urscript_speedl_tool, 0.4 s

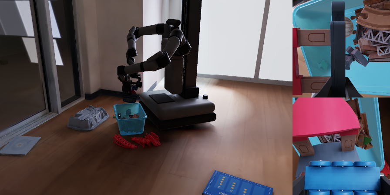R -97 586 1861, -6 99 -13, 100 5 -6, 66. L -125 628 1793, 13 90 41, -4 41 -91, 11. Base. Camera 908, 0 34 94, 100 0 0

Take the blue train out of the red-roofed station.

speedl(in_tool([0.006, 0.002, -0.008, -0.01, 0.02, 0.09]), a=5) # right
rq_move(184) # right
speedl(in_tool([-0.009, -0.001, -0.001, 0.01, -0.04, -0.04]), a=5) # left
rq_move(255) # left
set_base([0.000, 0.000, 0.000])
